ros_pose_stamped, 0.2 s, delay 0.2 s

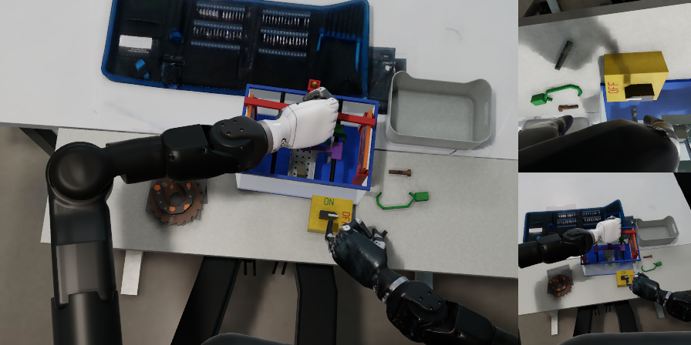R 376 -122 101, 59 0 -80, 1 100 1, 71, tips -34 73 169, -36 159 178, -33 94 115, -52 95 112, -70 99 108. L 557 -1 204, 70 4 -71, 6 -100 1, 16, tips 4 92 163, 5 135 175, 14 99 111, 32 102 111, 50 107 111. Camera 145 10 1279, 25 5 -97, 20 -98 0
right_pose: {position: {x: 0.3756, y: -0.1219, z: 0.1015}, orientation: {x: 0.006, y: 0.950, z: 0.001, w: 0.313}}
right_gripper: {position: 0.0709}
right_thumb: {thumb_x: -0.0338, thumb_y: 0.0726, thumb_z: 0.1694}
right_index: {index_x: -0.0360, index_y: 0.1590, index_z: 0.1784}
right_middle: {middle_x: -0.0332, middle_y: 0.0936, middle_z: 0.1152}
right_ring: {ring_x: -0.0519, ring_y: 0.0946, ring_z: 0.1125}
right_little: {little_x: -0.0702, little_y: 0.0985, little_z: 0.1084}
left_pose: {position: {x: 0.5572, y: -0.0009, z: 0.2042}, orientation: {x: -0.925, y: -0.028, z: -0.380, w: 0.008}}
left_gripper: {position: 0.0163}
left_thumb: {thumb_x: 0.0035, thumb_y: 0.0925, thumb_z: 0.1633}
left_index: {index_x: 0.0054, index_y: 0.1348, index_z: 0.1747}
left_middle: {middle_x: 0.0136, middle_y: 0.0992, middle_z: 0.1115}
left_ring: {ring_x: 0.0321, ring_y: 0.1024, ring_z: 0.1109}
left_little: {little_x: 0.0496, little_y: 0.1071, little_z: 0.1105}

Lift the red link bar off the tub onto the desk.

right_pose: {position: {x: 0.4045, y: -0.1324, z: 0.1530}, orientation: {x: -0.014, y: 0.933, z: 0.004, w: 0.360}}
right_gripper: {position: 0.0446}
right_thumb: {thumb_x: -0.0336, thumb_y: 0.0799, thumb_z: 0.1689}
right_index: {index_x: -0.0363, index_y: 0.1470, index_z: 0.1794}
left_pose: {position: {x: 0.5575, y: -0.0010, z: 0.2037}, orientation: {x: -0.924, y: -0.028, z: -0.381, w: 0.008}}
left_gripper: {position: 0.0000}
